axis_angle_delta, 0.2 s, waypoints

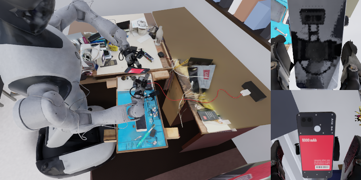R 466 28 213, 49 85 18, -34 37 -86, 105. L 435 75 241, 26 -83 -49, 34 -39 85, 80. Camera 244 -528 927, 16 54 -83, 96 -28 0

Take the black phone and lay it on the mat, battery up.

right position: 0.1 0.5 0.2; rotation: -0.71 -0.60 -0.37 0.2; gripper: 10.4
left position: 0.0 0.0 0.1; rotation: -0.68 -0.53 -0.50 0.2; gripper: 6.0
